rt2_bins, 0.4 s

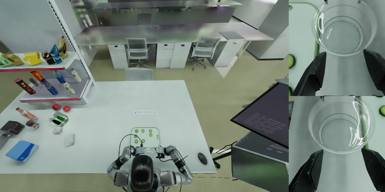R 189 -98 60, 0 71 -71, 100 -1 -1, 57. L 189 13 61, 0 -70 -71, -100 0 0, 57. Camera -41 -18 1124, 64 1 -76, 0 -100 -2

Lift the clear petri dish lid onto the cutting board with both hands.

0 129 140 129 127 129 128 80 128 140 129 128 128 128 83
